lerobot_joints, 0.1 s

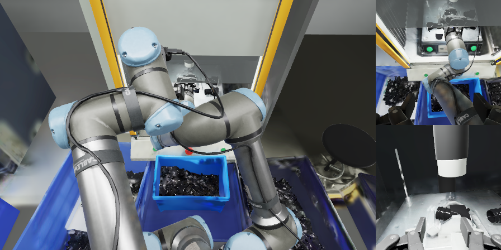R joints -58 -133 -100 35 61 13, 801 34 77, 97 2 -25, 0 -100 -8, 56. L joints -68 -56 -104 -84 80 20, 381 104 345, 48 -3 -88, -3 -100 2, 87. Camera -139 20 844, 64 0 -77, 0 -100 1
{"right_j1.pos": -58.0, "right_j2.pos": -132.6, "right_j3.pos": -100.0, "right_j4.pos": 35.0, "right_j5.pos": 61.5, "right_j6.pos": 13.2, "right_grip.pos": 64, "left_j1.pos": -68.3, "left_j2.pos": -56.4, "left_j3.pos": -103.8, "left_j4.pos": -84.4, "left_j5.pos": 79.7, "left_j6.pos": 20.2, "left_grip.pos": 99}

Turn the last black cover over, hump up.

{"right_j1.pos": -50.1, "right_j2.pos": -130.7, "right_j3.pos": -107.6, "right_j4.pos": 40.4, "right_j5.pos": 50.7, "right_j6.pos": 13.6, "right_grip.pos": 70, "left_j1.pos": -68.3, "left_j2.pos": -56.4, "left_j3.pos": -103.8, "left_j4.pos": -84.4, "left_j5.pos": 79.7, "left_j6.pos": 20.2, "left_grip.pos": 99}
